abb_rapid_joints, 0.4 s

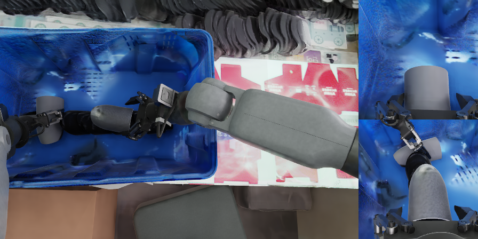R joints 32 79 -99 62 102 -17 -22, 627 152 126, 20 64 -74, 91 -40 -10, 89. L joints -25 -60 115 -33 -122 29 22, 726 378 41, 46 -17 -87, -17 -98 11, 89. Camera 462 98 823, 17 -14 -97, -27 -96 10
T_ROB_R: MoveAbsJ [32.3,79.3,-98.7,62.3,102.3,-16.6,-21.5], vmax, fine, tool0;
T_ROB_R: g_MoveTo 89.4;
T_ROB_L: MoveAbsJ [-25.4,-60.3,115.1,-33.0,-121.9,29.0,22.0], vmax, fine, tool0;
T_ROB_L: g_MoveTo 89.4;

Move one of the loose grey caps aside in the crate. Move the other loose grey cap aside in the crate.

T_ROB_R: MoveAbsJ [28.9,80.3,-95.4,59.2,99.0,-17.7,-21.7], vmax, fine, tool0;
T_ROB_R: g_MoveTo 83.6;
T_ROB_L: MoveAbsJ [-20.7,-63.4,114.8,-24.2,-122.0,30.0,25.7], vmax, fine, tool0;
T_ROB_L: g_MoveTo 83.1;
